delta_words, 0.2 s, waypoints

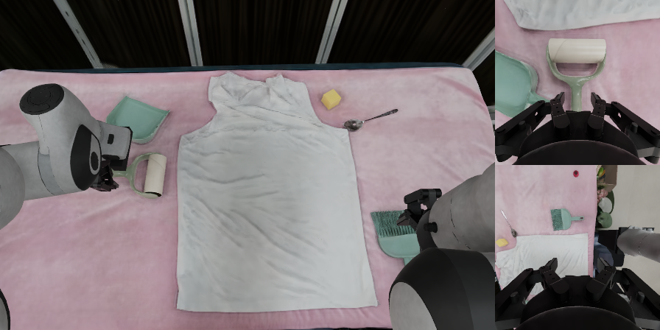R 239 529 75, 1 100 -2, 1 -2 -100, 85. L -327 803 309, 0 100 0, -4 0 -100, 56. Camera 846, 0 93 38, 100 0 0

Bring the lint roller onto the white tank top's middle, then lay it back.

L left 1 down 6 away 7 tipaway 0 close 40
